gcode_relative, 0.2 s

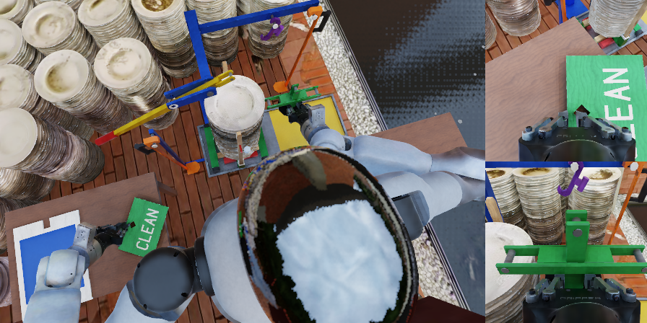R 419 -236 571, 78 -2 -63, -3 -100 0, 28. L 169 452 497, 32 -22 -92, -56 -83 1, 13. Camera 50 58 1474, 22 -6 -97, -28 -96 0

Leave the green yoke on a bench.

T1 G91 G1 X-15.4 Y-27.3 Z-0.6 A-0.1 B0.0 C-0.1 S0.0
T2 G91 G1 X3.0 Y-3.3 Z0.9 A-0.1 B-0.4 C-3.7 S0.0
